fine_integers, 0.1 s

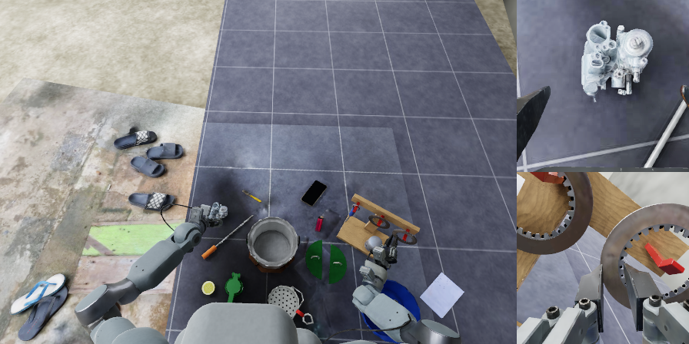R 460 -574 205, 84 -54 -3, -40 -65 65, 18. L 559 230 131, 58 -11 -81, -19 -98 0, 101. Camera 73 -28 1434, 49 3 -87, 4 -100 -1
46045,-57378,20546,17999,1174,14072,1815,55912,22971,13103,29213,-2786,9455,10075

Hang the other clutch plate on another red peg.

47028,-58200,19780,17914,1123,14099,0,55911,22967,13104,29218,-2784,9462,10113
